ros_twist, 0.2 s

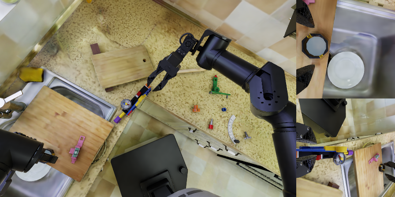R 499 -95 120, -32 64 -70, 88 47 4, 25. L 379 448 50, -20 17 -97, 66 75 0, 81. Camera 363 79 799, 13 -20 -97, -36 -92 14

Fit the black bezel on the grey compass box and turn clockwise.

right_twist: {linear: {x: 0.000, y: 0.000, z: 0.000}, angular: {x: 0.00, y: 0.00, z: 0.00}}
right_gripper: {position: 0.026}
left_twist: {linear: {x: -0.003, y: 0.006, z: -0.029}, angular: {x: 0.00, y: 0.00, z: 0.00}}
left_gripper: {position: 0.081}
